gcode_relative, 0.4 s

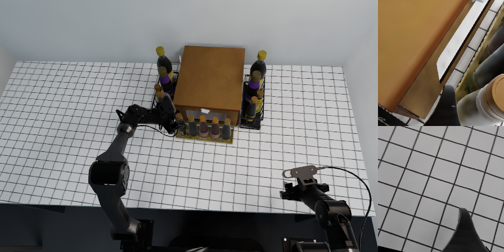R 205 -251 178, 50 15 -85, 26 -96 -1, 50. L 446 179 139, 35 -62 -71, -88 -48 -1, 59. Camera -6 2 1029, 42 13 -90, 11 -99 -10

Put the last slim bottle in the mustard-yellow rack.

T2 G91 G1 X-8.8 Y13.2 Z14.5 A0.0 B0.3 C0.3 S60.0
